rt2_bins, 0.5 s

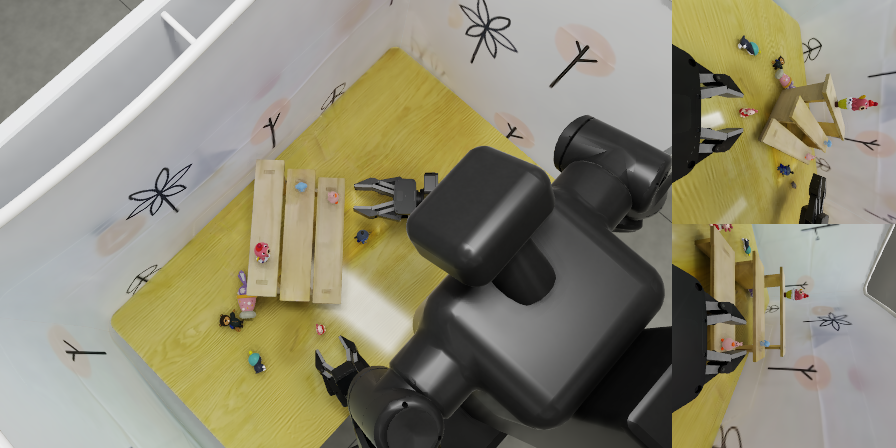R 302 -51 117, 75 66 -5, 66 -75 0, 42. L 122 224 70, 79 -22 -57, -27 -96 0, 50. Camera 101 225 1349, 16 -16 -98, -72 -69 0

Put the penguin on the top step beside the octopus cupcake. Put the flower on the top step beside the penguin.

0 120 127 135 128 128 128 151 127 129 121 127 127 128 133
